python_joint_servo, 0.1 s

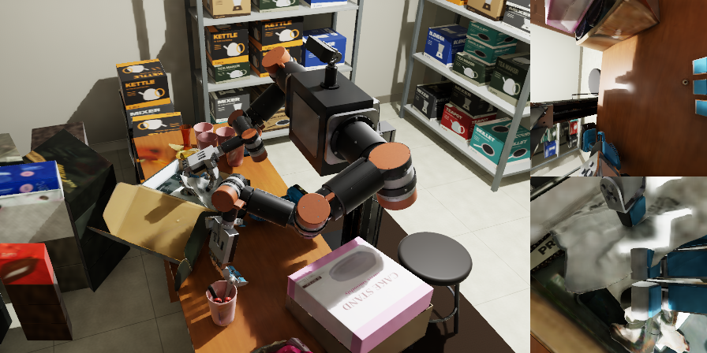R joints 144 -96 1 84 -16 -91 -79, 458 -120 130, -24 27 -93, -74 58 36, 0, tips -101 -79 125, -93 -102 129, -49 -85 87, -25 -101 84. L joints -161 -78 -32 60 -48 -93 131, 415 234 156, -91 -23 -35, 18 55 -82, 140, tips -104 38 147, -155 202 129, -123 216 130, -93 232 128. Camera 786 1472 1305, -28 -78 -56, -94 34 0
right.servo_j([2.505, -1.667, 0.011, 1.471, -0.272, -1.596, -1.377])
right.gripper.move(0.000)
right.move_thumb(-0.101, -0.079, 0.125)
right.move_index(-0.093, -0.102, 0.129)
right.move_middle(-0.049, -0.085, 0.087)
right.move_ring(-0.025, -0.101, 0.084)
left.servo_j([-2.812, -1.366, -0.566, 1.043, -0.844, -1.631, 2.284])
left.gripper.move(0.140)
left.move_thumb(-0.104, 0.038, 0.147)
left.move_index(-0.155, 0.202, 0.129)
left.move_middle(-0.123, 0.216, 0.130)
left.move_ring(-0.093, 0.232, 0.128)

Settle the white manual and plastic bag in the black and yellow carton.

right.servo_j([2.498, -1.663, 0.013, 1.469, -0.270, -1.587, -1.369])
right.move_thumb(-0.100, -0.078, 0.126)
right.move_index(-0.093, -0.102, 0.130)
left.gripper.move(0.142)
